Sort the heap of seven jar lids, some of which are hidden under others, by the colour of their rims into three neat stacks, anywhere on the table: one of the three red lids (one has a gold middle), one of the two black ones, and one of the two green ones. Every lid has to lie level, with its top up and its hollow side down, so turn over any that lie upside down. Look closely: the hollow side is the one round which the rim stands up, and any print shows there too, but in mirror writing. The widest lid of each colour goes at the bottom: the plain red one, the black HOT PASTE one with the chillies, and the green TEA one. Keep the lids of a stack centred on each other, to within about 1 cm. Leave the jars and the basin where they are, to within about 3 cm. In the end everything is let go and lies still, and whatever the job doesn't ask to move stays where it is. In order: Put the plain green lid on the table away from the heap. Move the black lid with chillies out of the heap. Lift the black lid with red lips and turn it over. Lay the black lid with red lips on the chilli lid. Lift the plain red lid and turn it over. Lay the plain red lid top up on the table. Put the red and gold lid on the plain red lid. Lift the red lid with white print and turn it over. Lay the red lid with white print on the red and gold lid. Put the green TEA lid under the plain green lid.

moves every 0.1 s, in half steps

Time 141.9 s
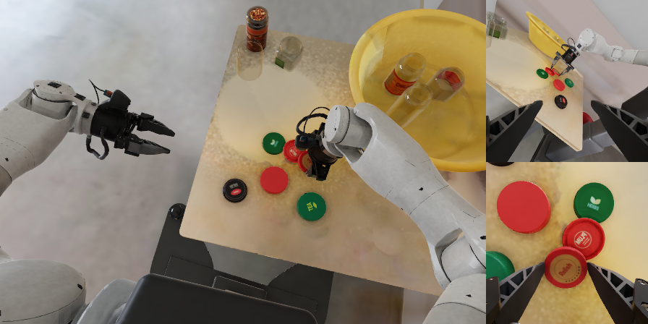C571 R547712324483598506515497599066e590627253 L458678323593530479503436423082e387624267

R482428492497500492490
R446432479498498490490
R419450465496498489490
R400478453494496489490
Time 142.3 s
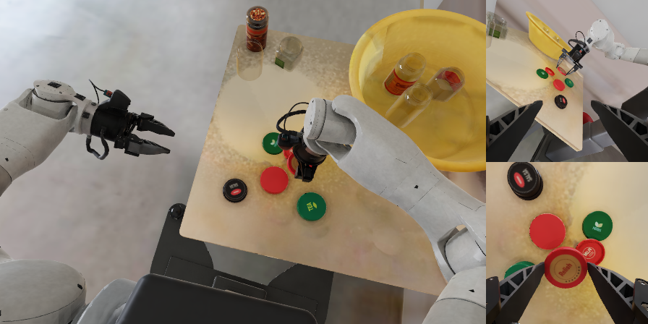C571 R535701318490599502515499599066e589624257 L458678323593530479503436423082e387624267

R403494456496496489490
R430514466495496491490
R455522480495496493490
R487516492
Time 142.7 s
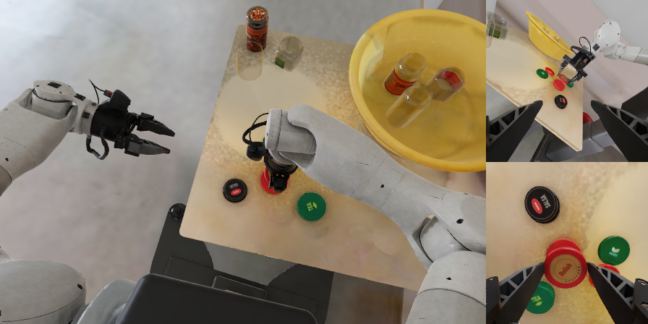C571 R523703312496600499513501599066e582625262 L458678323593530479503436423082e387624267

R496508495
hold
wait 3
R500514500
R499526498501500502490
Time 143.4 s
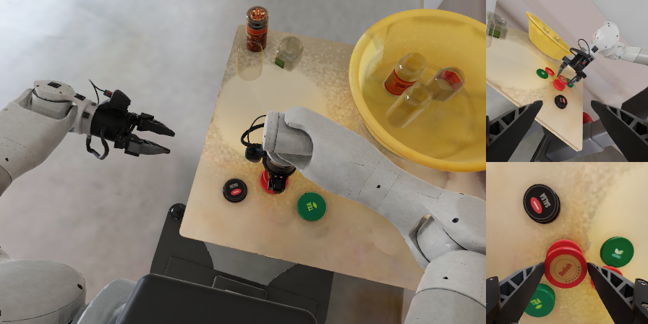C571 R522706312496600499513501599066e581626262 L458678323593530479503436423082e387624267

R497532497
R497528499
R498520501
R498512501
